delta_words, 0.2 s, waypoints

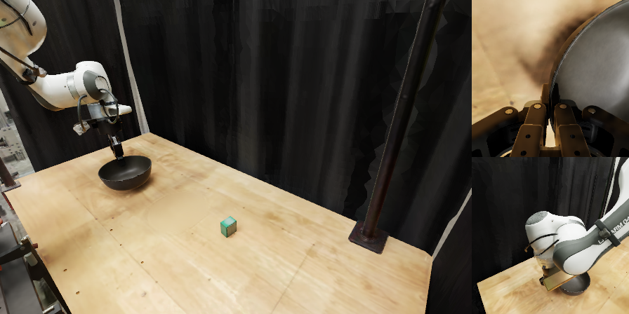R -432 440 757, 15 97 -21, 55 -26 -79, 5. Camera 489, -1 49 87, 100 2 0

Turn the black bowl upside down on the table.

R right 1 up 14 near 1 tipaway 2 tipleft 1 close 5
